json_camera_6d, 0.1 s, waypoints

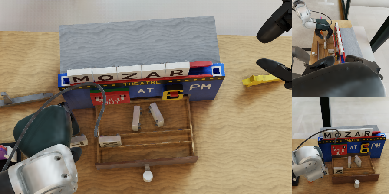R 148 -59 576, -80 7 59, 8 -97 23, 22, tips -26 64 124, -26 93 122, -58 39 54. L -123 74 783, 27 25 93, -17 -94 30, 21, tips 13 66 125, 12 89 123, 46 35 50. Camera 880, 0 -31 -95
{"right": {"position": [0.148, -0.059, 0.576], "rotation": [-0.591, -0.233, -0.772, 0.084, -0.970, 0.228], "gripper": 0.022, "thumb": [-0.026, 0.064, 0.124], "index": [-0.026, 0.093, 0.122], "middle": [-0.058, 0.039, 0.054]}, "left": {"position": [-0.123, 0.074, 0.783], "rotation": [-0.949, 0.240, 0.206, -0.172, -0.938, 0.303], "gripper": 0.021, "thumb": [0.013, 0.066, 0.125], "index": [0.012, 0.089, 0.123], "middle": [0.046, 0.035, 0.050]}}

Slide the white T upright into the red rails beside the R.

{"right": {"position": [0.147, -0.059, 0.576], "rotation": [-0.583, -0.233, -0.778, 0.083, -0.970, 0.229], "gripper": 0.027, "thumb": [-0.026, 0.065, 0.124], "index": [-0.025, 0.092, 0.122], "middle": [-0.058, 0.039, 0.054]}, "left": {"position": [-0.121, 0.075, 0.785], "rotation": [-0.948, 0.240, 0.210, -0.170, -0.938, 0.301], "gripper": 0.026, "thumb": [0.013, 0.067, 0.125], "index": [0.012, 0.088, 0.123], "middle": [0.046, 0.035, 0.050]}}
